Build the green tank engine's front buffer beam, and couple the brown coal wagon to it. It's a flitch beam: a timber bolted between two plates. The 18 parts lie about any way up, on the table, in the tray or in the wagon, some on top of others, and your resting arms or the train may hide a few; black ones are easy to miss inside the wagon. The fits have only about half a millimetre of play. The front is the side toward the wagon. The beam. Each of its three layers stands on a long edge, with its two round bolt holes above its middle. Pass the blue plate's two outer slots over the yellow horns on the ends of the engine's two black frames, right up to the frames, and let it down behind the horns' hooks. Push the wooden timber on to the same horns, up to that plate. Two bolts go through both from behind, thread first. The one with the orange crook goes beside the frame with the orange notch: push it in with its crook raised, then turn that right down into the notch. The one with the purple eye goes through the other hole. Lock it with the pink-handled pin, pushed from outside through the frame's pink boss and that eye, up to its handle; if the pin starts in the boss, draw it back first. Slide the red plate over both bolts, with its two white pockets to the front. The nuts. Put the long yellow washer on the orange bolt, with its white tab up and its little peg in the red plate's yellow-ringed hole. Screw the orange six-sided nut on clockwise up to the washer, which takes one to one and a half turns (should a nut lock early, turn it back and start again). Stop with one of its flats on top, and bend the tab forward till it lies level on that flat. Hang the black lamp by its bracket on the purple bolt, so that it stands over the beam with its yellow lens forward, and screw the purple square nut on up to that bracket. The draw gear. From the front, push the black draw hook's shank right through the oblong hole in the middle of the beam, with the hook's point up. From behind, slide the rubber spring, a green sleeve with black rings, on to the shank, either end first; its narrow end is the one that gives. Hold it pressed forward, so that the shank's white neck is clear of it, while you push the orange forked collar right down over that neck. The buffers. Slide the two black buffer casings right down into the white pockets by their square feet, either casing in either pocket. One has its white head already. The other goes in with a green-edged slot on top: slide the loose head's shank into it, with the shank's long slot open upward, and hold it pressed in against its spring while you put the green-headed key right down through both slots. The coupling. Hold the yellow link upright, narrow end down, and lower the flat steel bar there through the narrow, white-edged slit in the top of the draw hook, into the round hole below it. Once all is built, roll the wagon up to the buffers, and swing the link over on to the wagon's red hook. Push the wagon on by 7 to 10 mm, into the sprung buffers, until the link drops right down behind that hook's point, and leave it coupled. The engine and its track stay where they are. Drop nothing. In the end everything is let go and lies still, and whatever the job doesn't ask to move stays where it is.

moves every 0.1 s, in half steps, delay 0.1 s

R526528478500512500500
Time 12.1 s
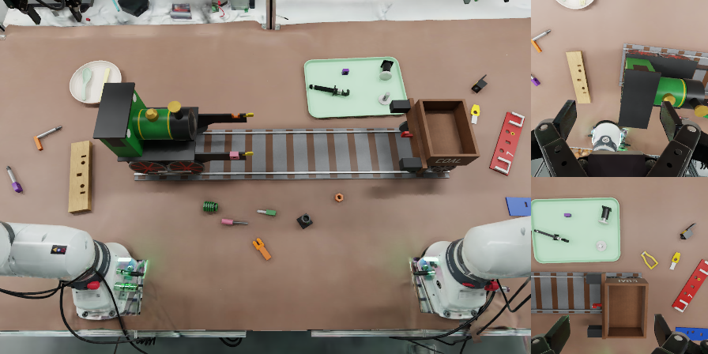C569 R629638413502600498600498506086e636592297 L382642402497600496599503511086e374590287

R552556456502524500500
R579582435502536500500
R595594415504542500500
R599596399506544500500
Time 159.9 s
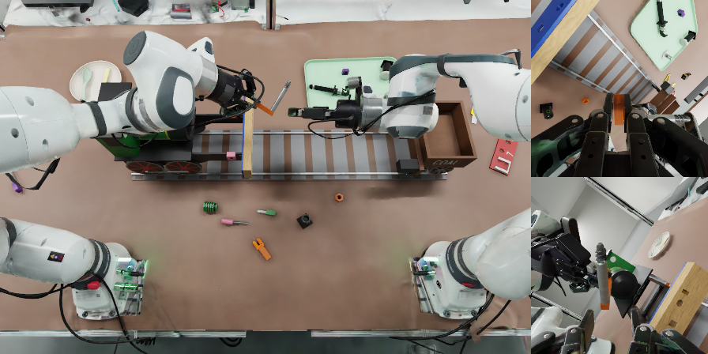C569 R514687371402513513518581556040e625592295 L493686377558579519552447567012e387591281

R549492430576494465474
R508520454578494463488 L470480514508514516490
R476546480574494465500 L442460525518526532490
R450580504564492469500 L410448541522536544490
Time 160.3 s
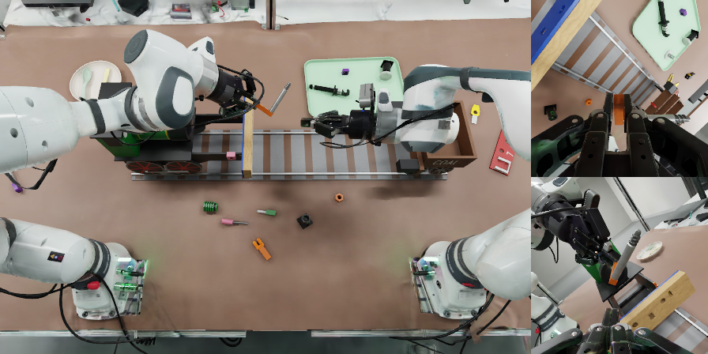C569 R522688363405524519528549582000e633590283 L492686377555582518557448564012e387591281

R434606523552492470500 L392444551524540548490
R422626541542492474500 L381470555520544550490
R413638555534494478500 L382496553518548550490
R413646559528494480500 L392538551514550548490
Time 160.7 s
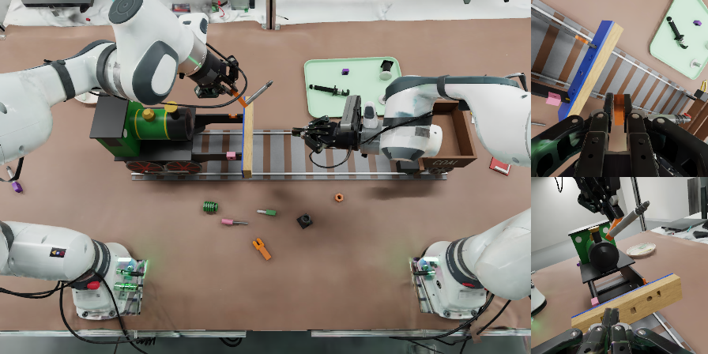C569 R516700363408530524530520593000e626592289 L475679383535592519580460545012e385591276

R413648557526494482500 L400568551510550546490
R416636551522494484500 L420598545506548540490
R414622543518496488500 L436620541502546534490
R414592533514496492500 L452640534498540528490
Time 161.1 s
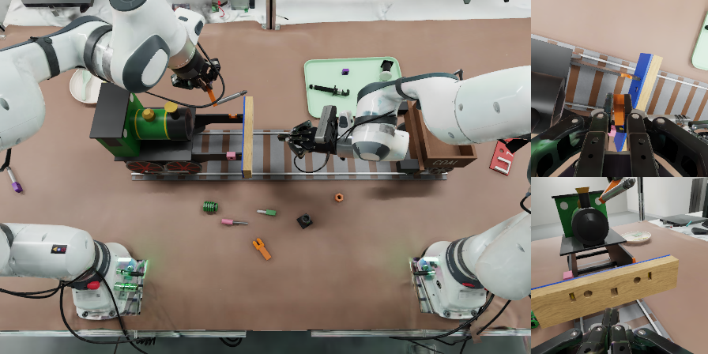C569 R507721370410535526530506595000e611599306 L458686390514597520595481525012e385591280

R416568527512496494500 L462648532496538524490
R418538517510496496500 L476650528496534520490
R422516513508496498500 L488648526496532516490
R434504511506498498500e446526482 L520610518498524508490
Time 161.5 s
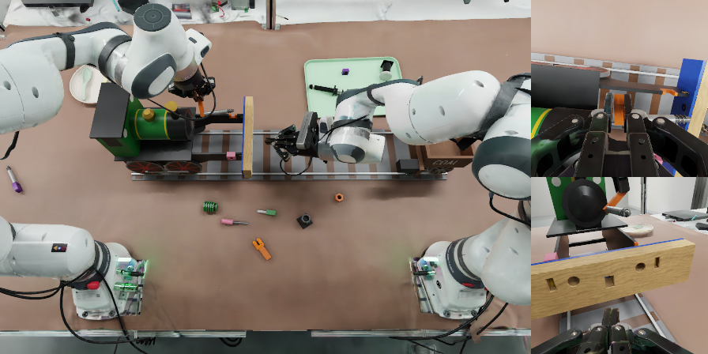C569 R497731372411537526529501596000e599607312 L449706393501599517600498509012e385592292

R448502514e452522478 L548572512498516500490
R456504512 L550536508498510496490
R456506506 L548512506500506494490
R466508506 L538502506500504494490
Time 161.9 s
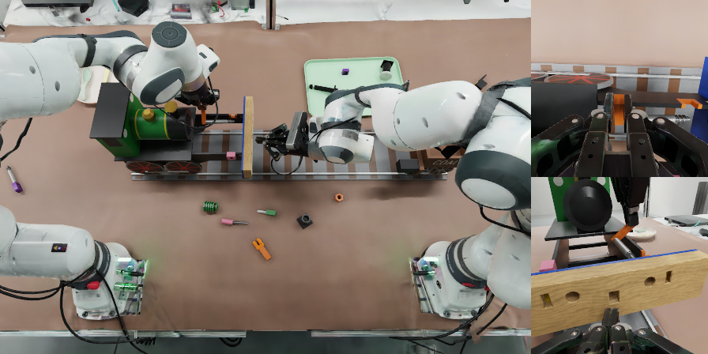C569 R491731373411536527528498596000e594609309 L449717395497599516600502503012e385594302

R476508510e474514490 L532502504500504496490
R486510512e478512490 L528506504500504496490
R486508508 L526508502500504496490
R484506504 L526508500498504496490
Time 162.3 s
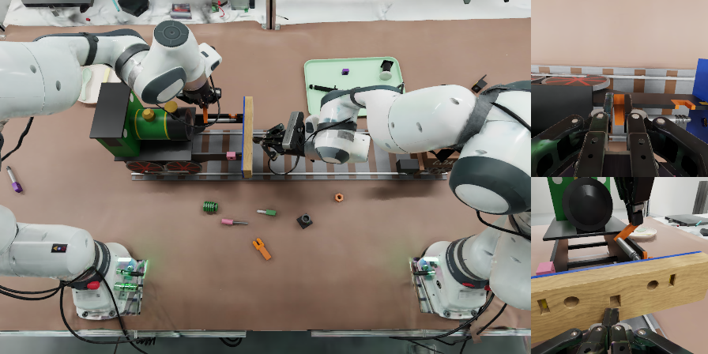C569 R489731373411537527528497596000e592610308 L451716395498599517600502503012e386595302

R484504504 L526508500498504496490
R486504506 L526508500498504496490
R486504506 L526508500498504496490
R486504504 L526508500498504496490
